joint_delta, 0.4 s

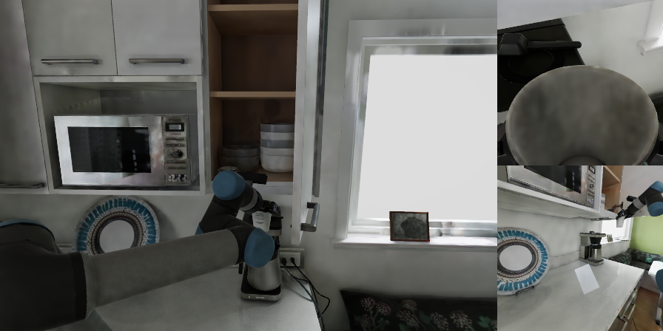R joints -232 -112 118 -152 -66 -15, 474 -225 476, 78 -35 -52, -40 -91 0, 72. Camera -419 -169 803, 98 -1 -19, -1 -100 0

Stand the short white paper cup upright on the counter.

R567703617164425548500
